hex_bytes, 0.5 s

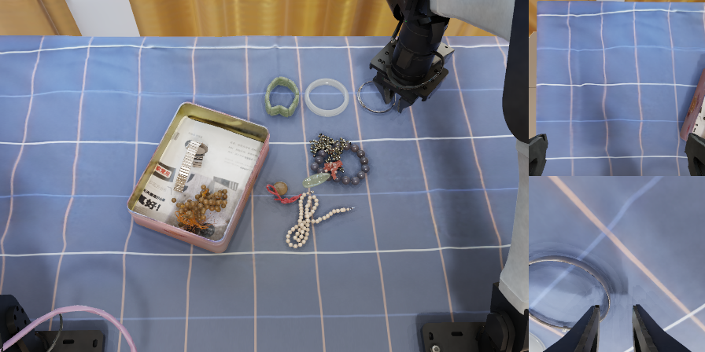R 219 692 485, 1 100 -3, 75 -3 -66, 21. L -363 414 358, -1 88 48, 100 0 1, 90. Camera 718, 0 89 45, 100 0 0

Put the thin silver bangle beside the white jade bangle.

7AB96F53280480E7FB000800800800800800800000
